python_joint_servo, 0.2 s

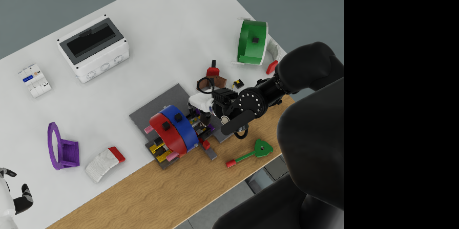R joints 85 0 -44 75 -10 -32 -32, 413 -79 56, -14 65 -75, 99 8 -11, 22, tips -110 116 151, -124 163 166, -106 114 121, -122 112 104, -143 110 95. L joints -19 80 -31 -99 67 33 -4, 416 408 291, 46 -64 -61, 88 24 42, 26, tips 48 113 187, 51 175 197, 52 125 145, 71 130 131, 93 133 126. Camera 27 244 1173, 36 -22 -91, -52 -85 0
right.servo_j([1.491, -0.007, -0.771, 1.302, -0.177, -0.555, -0.552])
right.gripper.move(0.022)
right.move_thumb(-0.110, 0.116, 0.151)
right.move_index(-0.124, 0.163, 0.166)
right.move_middle(-0.106, 0.114, 0.121)
right.move_ring(-0.122, 0.112, 0.104)
right.move_little(-0.143, 0.110, 0.095)
left.servo_j([-0.338, 1.395, -0.536, -1.721, 1.166, 0.578, -0.061])
left.gripper.move(0.026)
left.move_thumb(0.048, 0.113, 0.187)
left.move_index(0.051, 0.175, 0.197)
left.move_middle(0.052, 0.125, 0.145)
left.move_ring(0.071, 0.130, 0.131)
left.move_little(0.093, 0.133, 0.126)

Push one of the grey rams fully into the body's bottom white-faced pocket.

right.servo_j([1.489, 0.017, -0.764, 1.286, -0.171, -0.553, -0.564])
right.gripper.move(0.000)
left.gripper.move(0.030)
